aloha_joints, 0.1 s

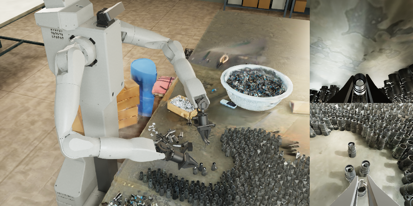R joints -23 -47 51 90 -52 -12 -14, 668 -202 66, 84 30 -46, 36 -93 5, 14. L joints 64 33 -94 -76 -115 -42 -7, 663 42 44, 26 -34 -91, 80 60 0, 19. Camera 899 -1446 1310, -29 77 -56, 94 35 0
[1.123, 0.575, -1.633, -1.334, -2.001, -0.741, -0.122, 0.21, -0.397, -0.812, 0.887, 1.577, -0.911, -0.201, -0.237, 0.16]

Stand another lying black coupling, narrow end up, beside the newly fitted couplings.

[1.123, 0.575, -1.633, -1.334, -2.001, -0.741, -0.122, 0.17, -0.403, -0.799, 0.890, 1.563, -0.905, -0.196, -0.235, 0.11]
